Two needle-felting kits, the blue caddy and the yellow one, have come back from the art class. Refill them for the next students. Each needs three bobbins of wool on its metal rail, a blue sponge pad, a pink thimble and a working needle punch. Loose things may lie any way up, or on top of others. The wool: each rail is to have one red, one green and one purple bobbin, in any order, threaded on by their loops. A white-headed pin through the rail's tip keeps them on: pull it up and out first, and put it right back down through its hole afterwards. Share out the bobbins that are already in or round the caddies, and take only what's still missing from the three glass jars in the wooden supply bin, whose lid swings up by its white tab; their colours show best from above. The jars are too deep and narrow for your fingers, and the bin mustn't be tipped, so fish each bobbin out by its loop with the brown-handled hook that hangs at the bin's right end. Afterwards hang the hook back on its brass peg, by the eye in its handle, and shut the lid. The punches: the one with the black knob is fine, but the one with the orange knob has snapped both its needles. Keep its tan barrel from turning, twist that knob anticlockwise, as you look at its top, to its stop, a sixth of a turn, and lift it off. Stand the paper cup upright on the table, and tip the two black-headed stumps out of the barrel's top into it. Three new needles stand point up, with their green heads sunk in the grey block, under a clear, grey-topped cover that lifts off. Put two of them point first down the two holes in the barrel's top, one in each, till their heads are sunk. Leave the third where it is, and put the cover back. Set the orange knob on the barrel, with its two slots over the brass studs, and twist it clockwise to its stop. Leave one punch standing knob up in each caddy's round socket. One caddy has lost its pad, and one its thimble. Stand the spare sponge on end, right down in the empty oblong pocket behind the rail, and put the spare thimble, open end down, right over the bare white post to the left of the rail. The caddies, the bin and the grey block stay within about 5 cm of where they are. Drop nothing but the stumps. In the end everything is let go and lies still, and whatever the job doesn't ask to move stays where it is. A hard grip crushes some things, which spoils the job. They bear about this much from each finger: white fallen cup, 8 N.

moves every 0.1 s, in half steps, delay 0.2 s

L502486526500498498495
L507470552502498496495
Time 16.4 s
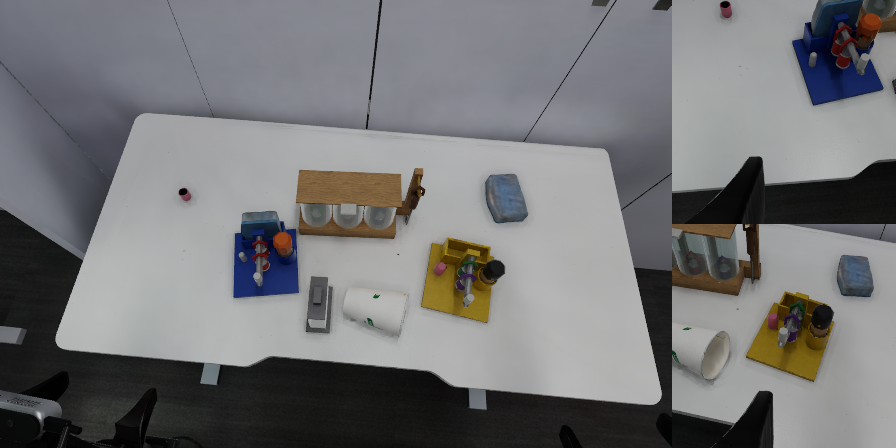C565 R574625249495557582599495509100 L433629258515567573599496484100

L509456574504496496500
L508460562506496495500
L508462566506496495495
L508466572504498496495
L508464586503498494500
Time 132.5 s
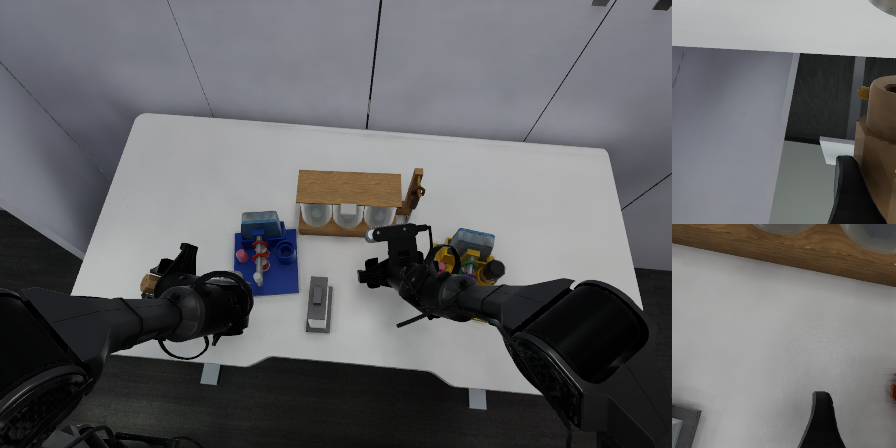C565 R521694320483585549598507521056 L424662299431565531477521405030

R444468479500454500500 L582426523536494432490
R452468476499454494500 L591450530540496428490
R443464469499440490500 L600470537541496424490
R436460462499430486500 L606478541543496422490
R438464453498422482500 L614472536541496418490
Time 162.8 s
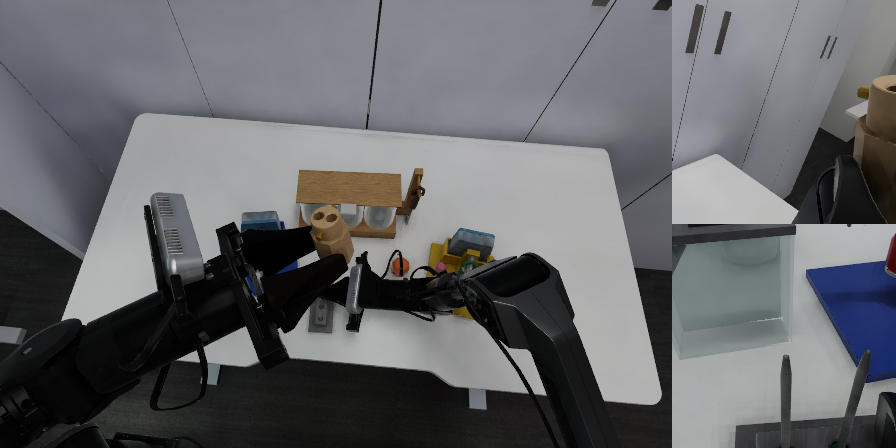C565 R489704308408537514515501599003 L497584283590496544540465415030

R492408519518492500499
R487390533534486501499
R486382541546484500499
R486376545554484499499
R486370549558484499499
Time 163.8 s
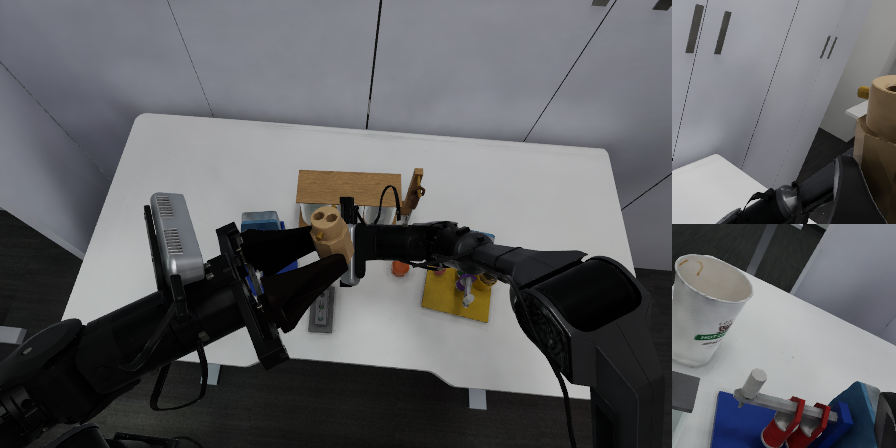C565 R482659318404526513499454589003 L497584283590496544540465415030

R509362527562494494499
R512362523562496494499
R514360519562498494499
R519360514562500494499
R521360512562500494499
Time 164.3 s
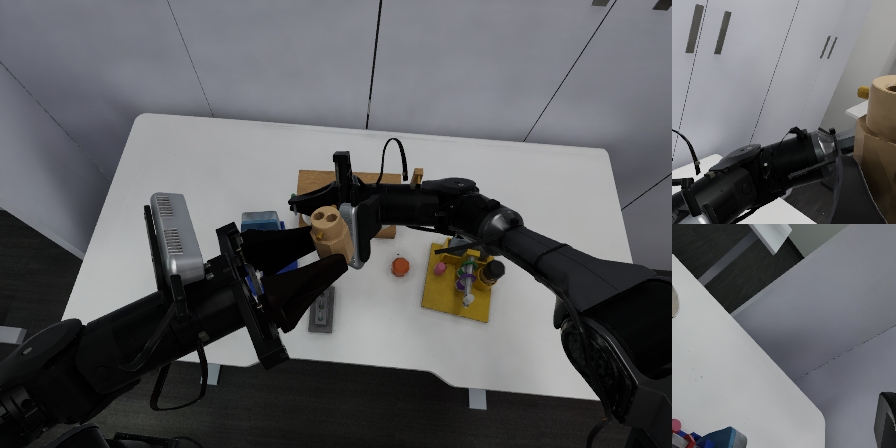C565 R481631321403521514492422562003 L497584283590496544540465415030

R525360506562502494499
R526362504562504494499
R532364493564506494499
R533364487566508494499
R536368477572510495499
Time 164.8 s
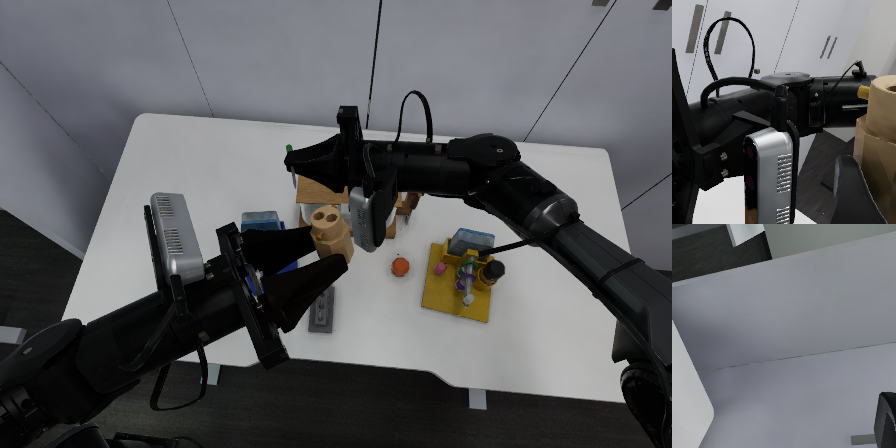C565 R483603320403516517489404524003 L497584283590496544540465415030

R537372469578510495499
R535388461584510494499
R534408457584510494499
R530428453584508494499
R526434449582508497499
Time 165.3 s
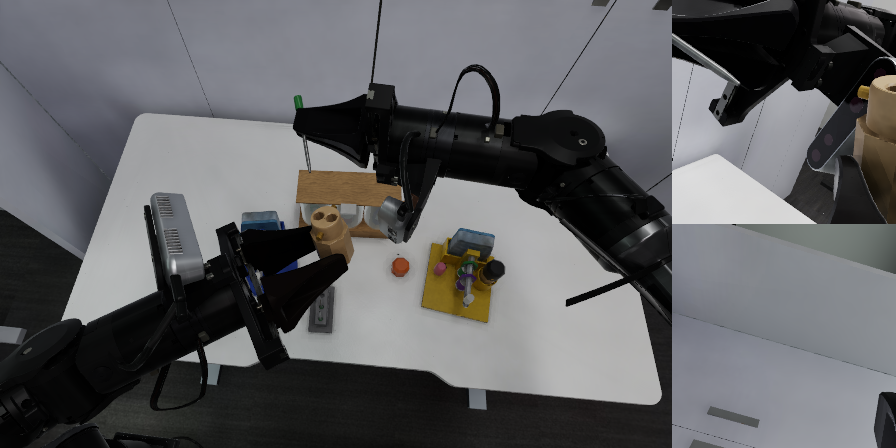C565 R488577311403507524487405472003 L497584283590496544540465415030

R528444449582510497499
R529450447582512497499
R532458449582514497499
R534464449582518497499
R515468465570518496499
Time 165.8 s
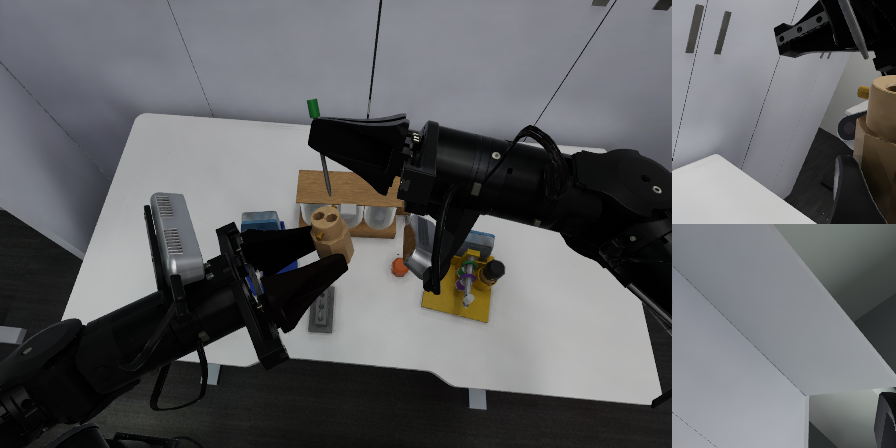C565 R493565298403495525484437424003 L497584283590496544540465415030

R498472480558518497499
R478480504534514499499
R467488517516512499499
R478504518504508500499
R491516517500508500499
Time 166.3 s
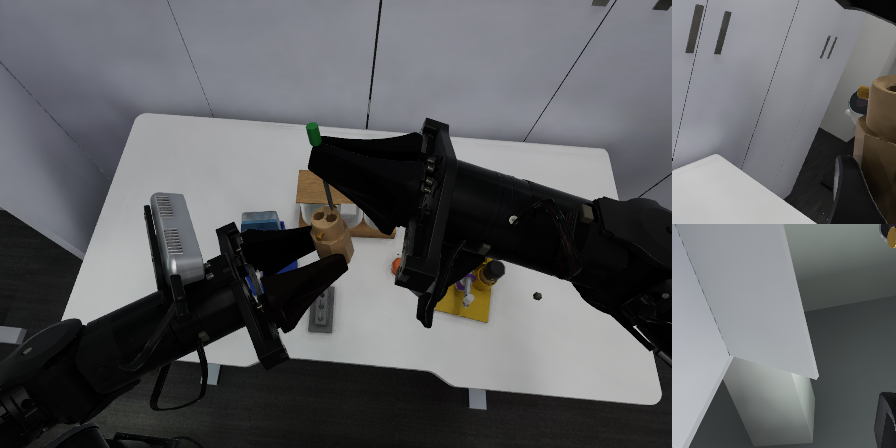C565 R492560289405486526478474406003 L497584283590496544540465415030

R501512514500508500499
R503510512498506500499
R505504512
R505504512498506500499
R505504512
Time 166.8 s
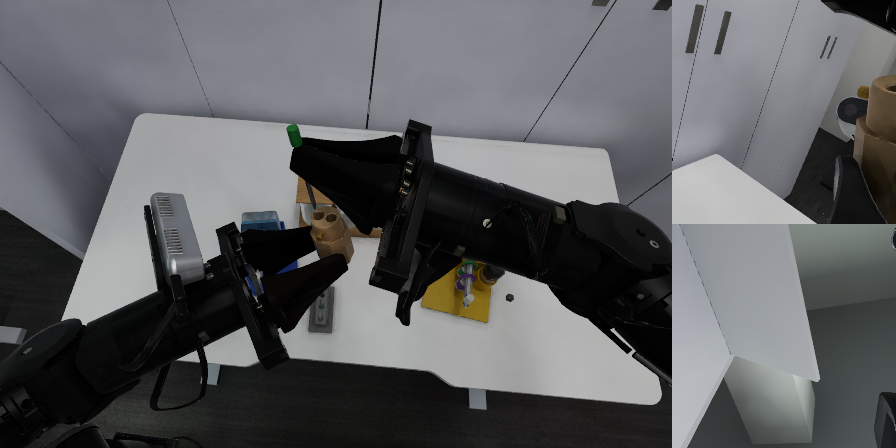C565 R490561290405485528477475406003 L497584283590496544540465415030

R505502512
R505502512
R505502512
R505502512
R505502512
R505502512
R505502510
R503502508
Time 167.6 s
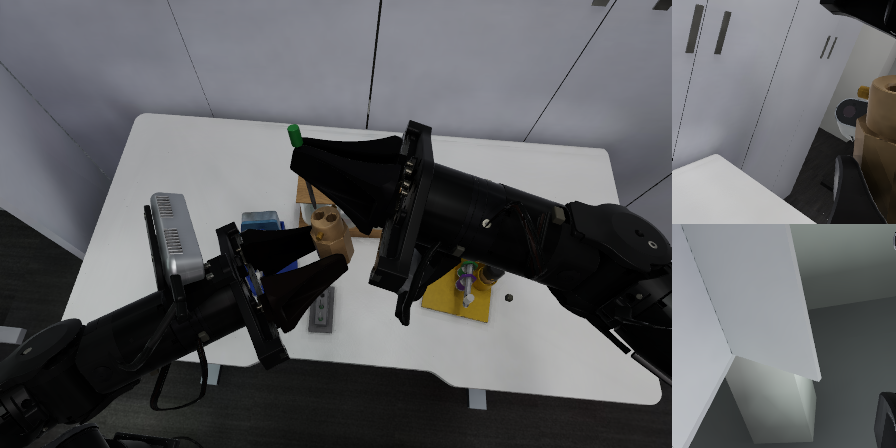C565 R490562291405485528476475406003 L497584283590496544540465415030

R503500506
R503500506
R503500506
R503500506
R503500506
R502500504
R502500504
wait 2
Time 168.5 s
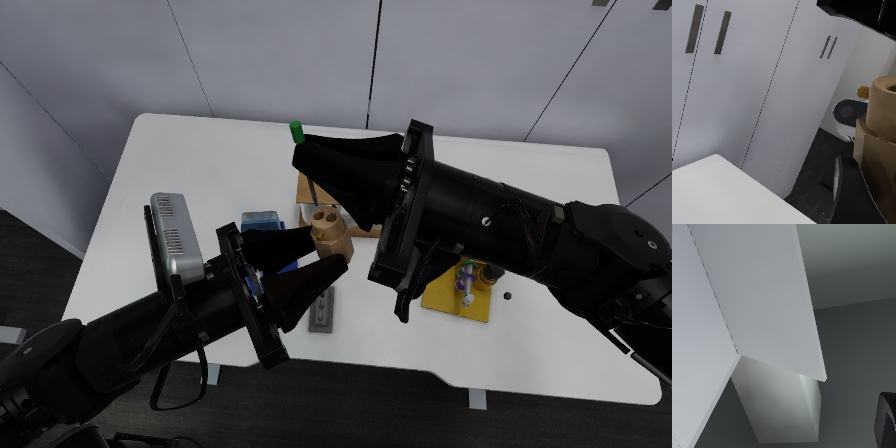C565 R490562291406486530475474407003 L497584283590496544540465415030

R502504498
R502510496
R503514494
R503512492
R505510489
R505510489
R503514490
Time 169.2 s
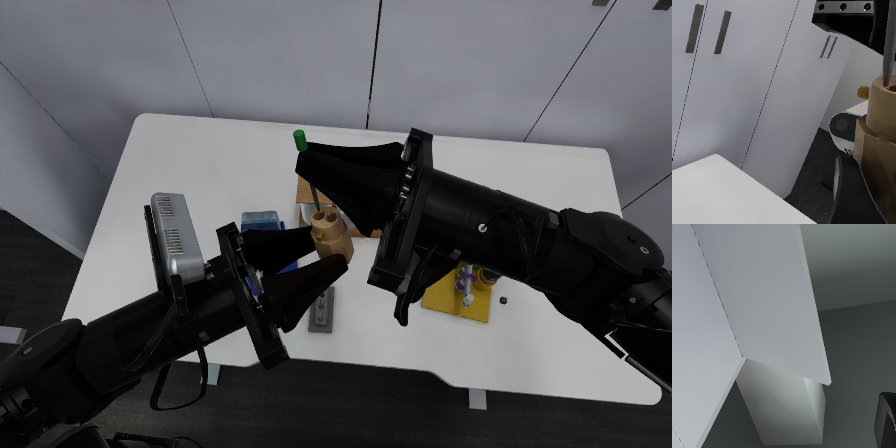C565 R491565292406486531474473407003 L497584283590496544540465415030

R501518490
R503516490
R503516492
R503516492
R503514490
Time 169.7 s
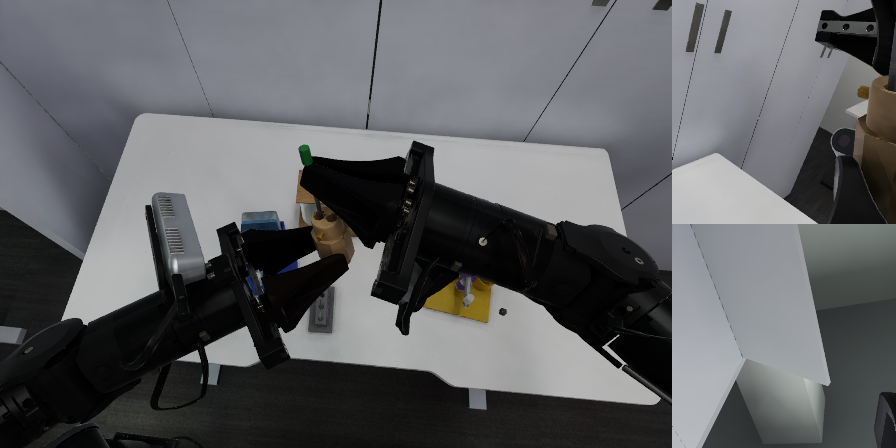C565 R491568290406486531474473407003 L497584283590496544540465416030

R503512492
R501510494
R500504496
R500502496
R500502496
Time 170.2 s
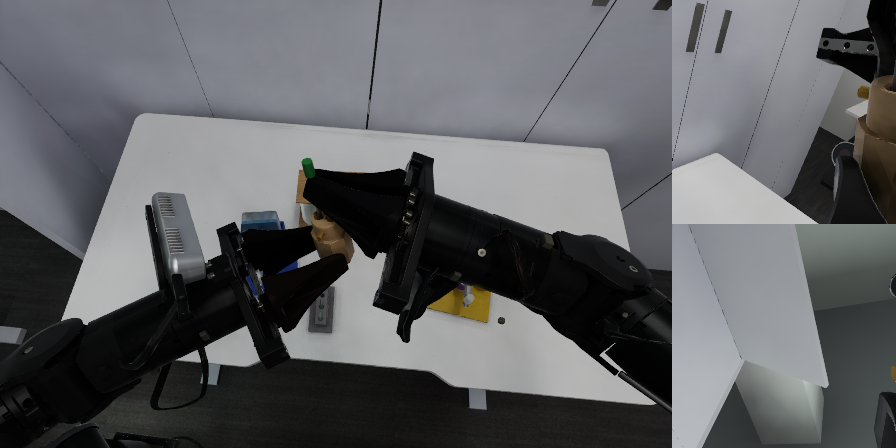C565 R492570289406486530474473407003 L497584283590496544540465416030

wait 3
R500500498502500500517
R500500498502500500517
R502498498500500500511
hold
R502496498
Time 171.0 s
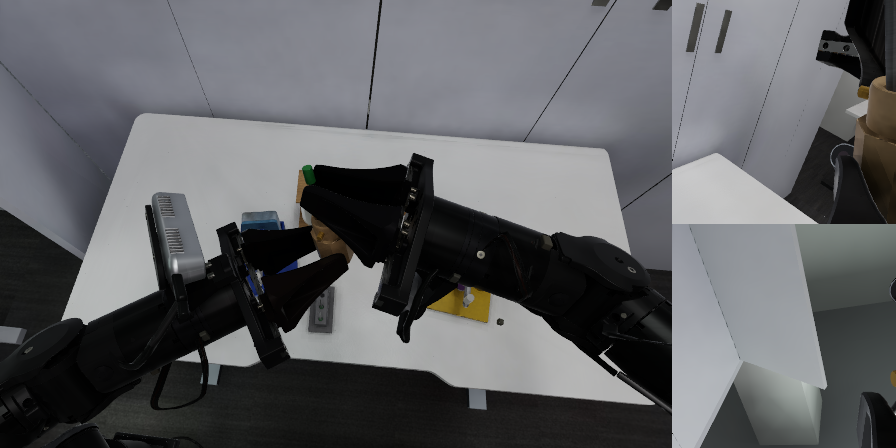C565 R491570289406486530474475407018 L497584283590496544540465416030

hold
hold
R500496498
R520494494
R537494491
